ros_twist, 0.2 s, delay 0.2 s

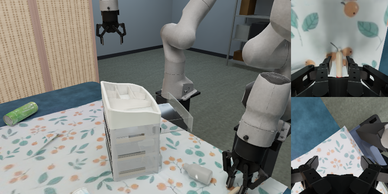R 271 -441 306, -1 2 -100, -82 57 2, 85. L 365 343 23, 21 -2 -98, 7 100 0, 30. Camera 876 536 527, -59 -69 -42, -76 65 0

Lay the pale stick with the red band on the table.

right_twist: {linear: {x: 0.000, y: 0.000, z: 0.000}, angular: {x: 0.00, y: 0.00, z: 0.00}}
right_gripper: {position: 0.085}
left_twist: {linear: {x: -0.011, y: 0.000, z: 0.068}, angular: {x: 0.00, y: 0.00, z: 0.00}}
left_gripper: {position: 0.030}
